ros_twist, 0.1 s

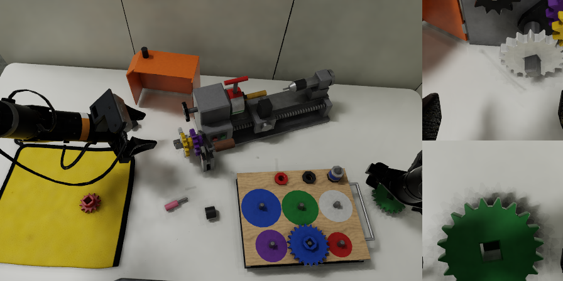R 289 -440 39, 23 -14 -96, -52 -85 0, 92. L 384 118 96, 37 -74 -56, -89 -45 1, 76. Camera 6 -54 708, 51 3 -86, 6 -100 0

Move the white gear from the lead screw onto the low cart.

right_twist: {linear: {x: -0.009, y: 0.008, z: 0.042}, angular: {x: 0.00, y: 0.00, z: 0.00}}
right_gripper: {position: 0.093}
left_twist: {linear: {x: -0.024, y: -0.053, z: -0.005}, angular: {x: 0.00, y: -0.01, z: -0.15}}
left_gripper: {position: 0.084}
